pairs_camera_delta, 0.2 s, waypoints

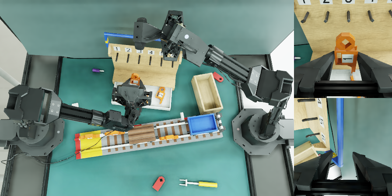R 85 -206 808, 4 -19 98, 10 -98 -20, 34. L -49 -67 939, 10 -78 62, 99 12 -2, 36. Camera 1035, 1 -33 -94

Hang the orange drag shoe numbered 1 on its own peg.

R: position x=+0 y=+1 z=+0 rotation rx=+0.1 ry=-0.3 rz=-0.1 grip=+1 | L: position x=-33 y=-6 z=-2 rotation rx=+2.3 ry=+0.6 rz=-0.1 grip=-36
